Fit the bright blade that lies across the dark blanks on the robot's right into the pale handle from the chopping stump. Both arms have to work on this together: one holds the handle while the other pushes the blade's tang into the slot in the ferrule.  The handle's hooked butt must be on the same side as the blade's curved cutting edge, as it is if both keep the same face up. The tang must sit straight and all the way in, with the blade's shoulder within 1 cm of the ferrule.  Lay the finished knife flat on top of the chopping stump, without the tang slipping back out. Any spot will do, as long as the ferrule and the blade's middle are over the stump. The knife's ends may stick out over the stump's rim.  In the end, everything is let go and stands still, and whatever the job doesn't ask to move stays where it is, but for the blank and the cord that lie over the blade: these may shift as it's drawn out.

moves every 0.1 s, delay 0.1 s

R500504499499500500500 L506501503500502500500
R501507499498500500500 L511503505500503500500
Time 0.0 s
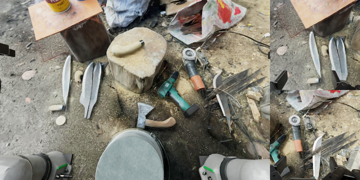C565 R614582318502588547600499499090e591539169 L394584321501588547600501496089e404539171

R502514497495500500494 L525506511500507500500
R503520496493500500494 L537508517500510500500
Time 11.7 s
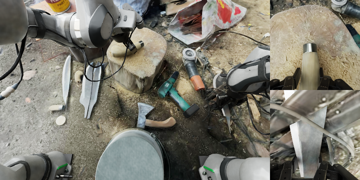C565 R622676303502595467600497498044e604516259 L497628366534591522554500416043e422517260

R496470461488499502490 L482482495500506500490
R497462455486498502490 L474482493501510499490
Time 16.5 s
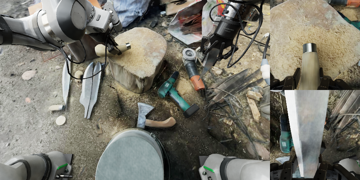C565 R580622342484591462585493448044e596515257 L481623360540590515536500407042e413513251

R463487532501509503490
R462487533501509503490
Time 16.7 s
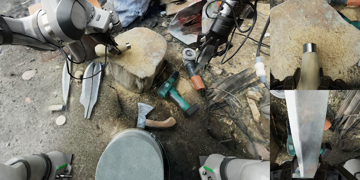C565 R576622347483592464582493444044e596516260 L481623360540590515536500407042e413513251

R460487535502510503490
R457487539503511503490
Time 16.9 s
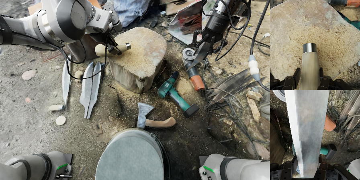C565 R573623352482592466579493440044e595517263 L481623360540590515536500407042e413513251

R462487532502509503490
R461487532502509503490
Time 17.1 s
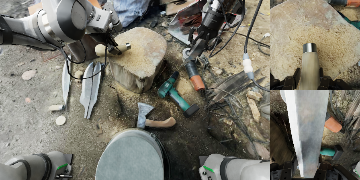C565 R569623357482593469576494435044e594518266 L481623361540590515536500407042e413513252

R460487534502510503490
R458487539502511503490
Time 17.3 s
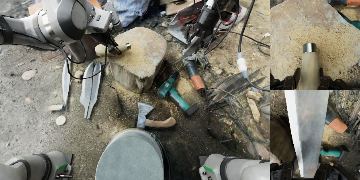C565 R565623361481594471573494432044e594520268 L481623361540590515536500407042e413513252

R463486532501508504490
R461486533501508504490
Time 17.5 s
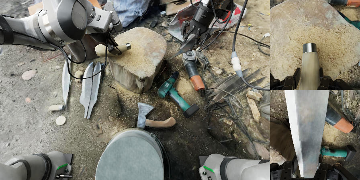C565 R561623366481595474569494428044e593521271 L481623361540590515536500407042e414513252

R460487535502509503490
R457487539503511503490
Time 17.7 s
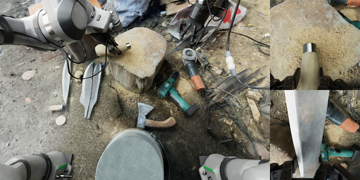C565 R558623371480595476566495425044e592523274 L481623361540590515536500407042e414513252

R462486531502508503490
R460488530502508503490
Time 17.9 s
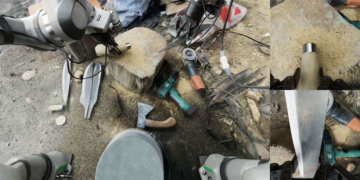C565 R553624376479596479562496421044e591525277 L481623361540590515536500407042e414513252

R458489530502509503490
R458489530502509503490
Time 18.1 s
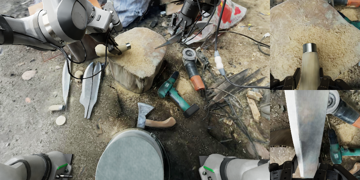C565 R550624380479596482558497419044e589527279 L481623361540590515536500407042e414513252

R455493521501506503490
R456495511500504503490
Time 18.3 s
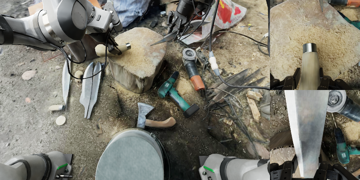C565 R545625384478596484554498416044e588529282 L481623361540590515536500407042e414513252

R459496504500503503490
R464493499500501503490
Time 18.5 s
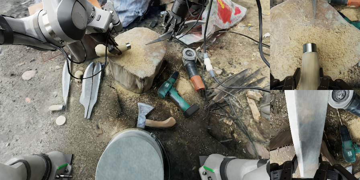C565 R540627385478596485553498415044e586530283 L481623361540590515536500407042e414513252

R469490496
R474487495499500503490
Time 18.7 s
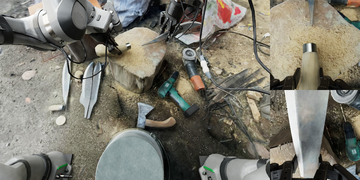C565 R536628385478596485552498415044e585531284 L481623361540590515536500407042e414513252

R477486495499500503490
R479486495499500503490
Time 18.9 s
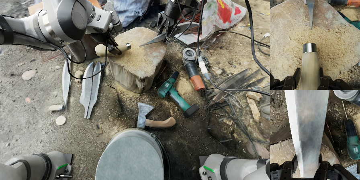C565 R534628384478596485552498415044e584531284 L481623361540590515536500407042e414513252

R481486496500500503490
R481486495500500503490
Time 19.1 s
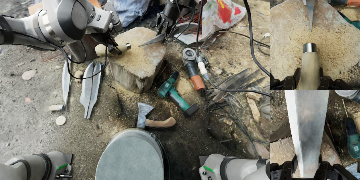C565 R533628384478596485552498415044e584531283 L481623361540590515536500407042e414513252

R481487495500500503490
R481487493499500503490
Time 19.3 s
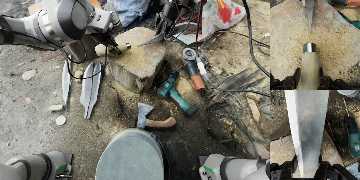C565 R532628384478596485552499415044e583531283 L481623361540590515536500407042e414513252

R484487494499499503490
R486487494499499503490
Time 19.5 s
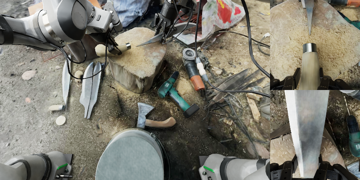C565 R530628383478596485552499415044e583531283 L481623361540590515536500407042e414513252

R488487495499500503490
R489487496
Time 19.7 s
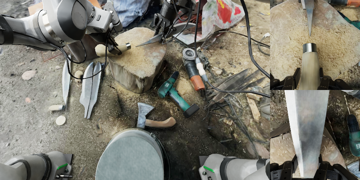C565 R530628383478596485552498415044e583531283 L481623361540590515536500407042e414513252

R489487496499500503490
R489487496499499503490
R489487496499499503490
R489487496499499503490
R489487496499499503490
R489487496499499503490
R490487496
R492488497
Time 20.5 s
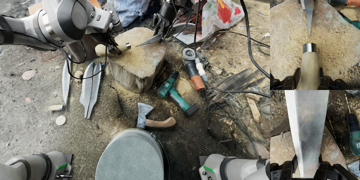C565 R528627383477596485552499415044e583531283 L481623361540590515536500407042e414513252

R497491496
R499493496
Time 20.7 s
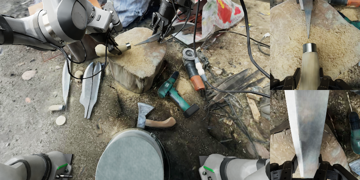C565 R528626383477596485552500415044e583531283 L481623361540590515536500407042e414513252

R500494495
R500494495
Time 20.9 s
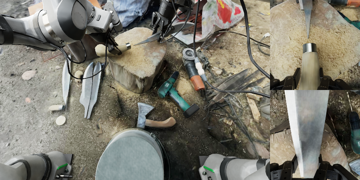C565 R528626383477596485552500415044e583531283 L481623361540590515536500407042e414513252

R500494495
R500494495
R500494495
R500494496
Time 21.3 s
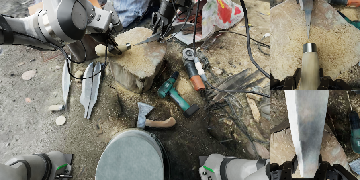C565 R527626383476596484552499415044e583531283 L481623361540590515536500407042e414513252

R501495498
R502497498
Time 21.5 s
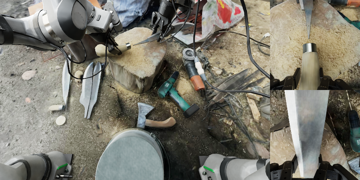C565 R527625382476596484552499415044e583531283 L481623361540590515536500407042e414513252

R502498498
R502498498
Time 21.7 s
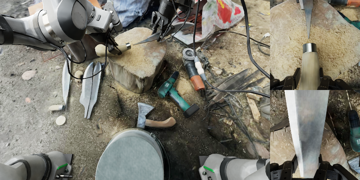C565 R527625382476596484553499415044e583531283 L481623361540590515536500407042e414513252

R502498498
R501498498
R499497497501499500490
R496497496
R494496495
R492497495
R493497495
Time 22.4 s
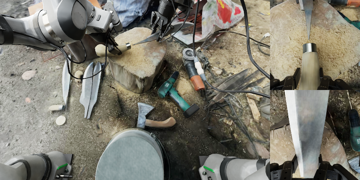C565 R526625382476596484553499415044e582531283 L481623361540590515536500407042e414513252

R494498495
R496499496
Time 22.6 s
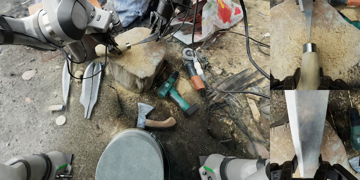C565 R524625381476596484554499416044e582531283 L481623361540590515536500407042e414513252

R498499497
R499499498
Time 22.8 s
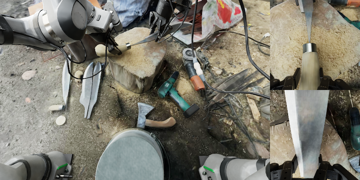C565 R524625381476596484554499416044e582531283 L481623361540590515536500407042e414513252

R500499498
R500499498
R500499498
R500499498
R500499498
R500499498
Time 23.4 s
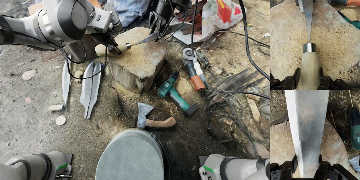C565 R524624381476596484554499416044e582531283 L481623361540590515536500407042e414513252

hold
hold
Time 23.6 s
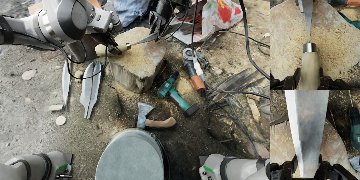C565 R524624381476596484553499415044e582531282 L481623361540590515536500407042e414513252

hold
hold
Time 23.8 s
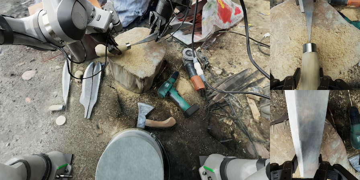C565 R524624381476596484553499415044e582530282 L481623361540590515536500407042e414513252

hold
hold
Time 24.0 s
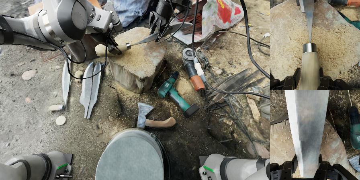C565 R524624380476596484553499415044e582530282 L481623361540590515536500407042e414513252

hold
hold
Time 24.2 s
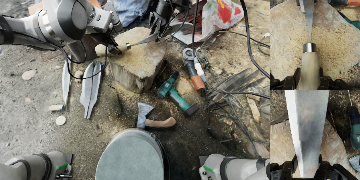C565 R524624380476596484553500415044e582530282 L481623361540590515536500407042e414513252

hold
R499499501
R498499500
R495499499
R493499498
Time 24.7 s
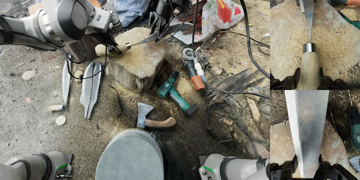C565 R524624380476596485553500415044e582530282 L481623361540590515536500407042e414513252

R491499497
R491500497
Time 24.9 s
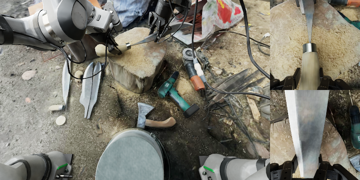C565 R522624380476596484553500415044e581530282 L481623361540590515536500407042e414513252

R492500497
R495500498
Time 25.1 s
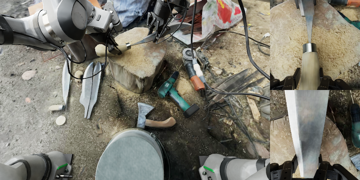C565 R521624379476596485553500415044e581530281 L481623361540590515536500407042e414513252

R498500499
hold
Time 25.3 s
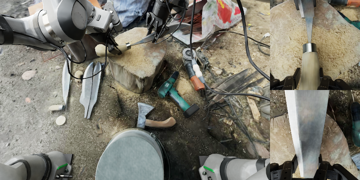C565 R520624379476596485553500415044e581530281 L481623361540590515536500407042e414513252

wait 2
R497500499
R493500497
R484501493
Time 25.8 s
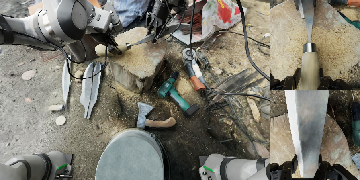C565 R520624379476596484553500415044e581530281 L481623361540590515536500407042e414513252

R476501489
R470501486
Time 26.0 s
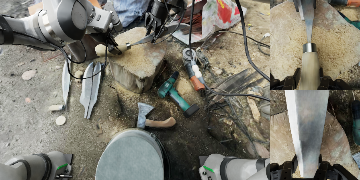C565 R517624378476596484553500415044e580530281 L481623361540590515536500407042e414513252

R469501485
R471500486
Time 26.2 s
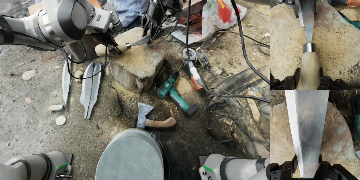C565 R512624375476596484553500415044e579530281 L481623361540590515536500407042e413513252

R474500488
R478500490
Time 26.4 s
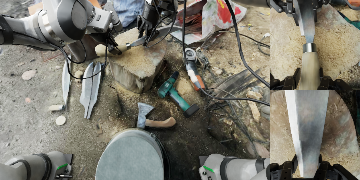C565 R507624373476596484553500415044e577530280 L481623361540590515536500407042e413513252

R480501491
R479501491
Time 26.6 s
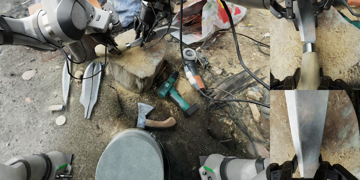C565 R505625372476596485553500415044e576530280 L480623360540590515536500407042e413513251

R476500490 L504499501
R477500490 L505498501
